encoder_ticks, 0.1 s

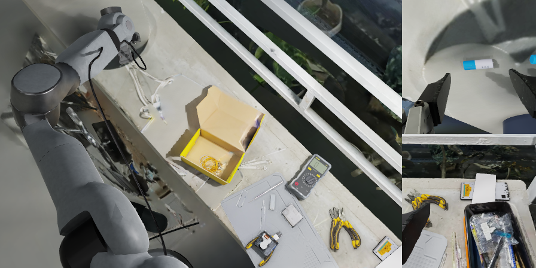R joints -89 40 23 137 56 -30 35, 426 -211 201, 82 12 -56, 14 -99 0, 100. L joints 51 -12 4 -51 53 -26 32, 322 879 56, 20 48 -85, -93 36 -1, 62. Camera 100 84 1146, 21 30 -93, 82 -57 0
1040,2502,2311,3609,2689,1702,2443,100,2629,1909,2097,1471,2646,1747,2418,62

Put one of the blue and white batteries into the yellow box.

1040,2502,2311,3609,2689,1702,2443,100,2602,1888,2098,1500,2674,1738,2418,63
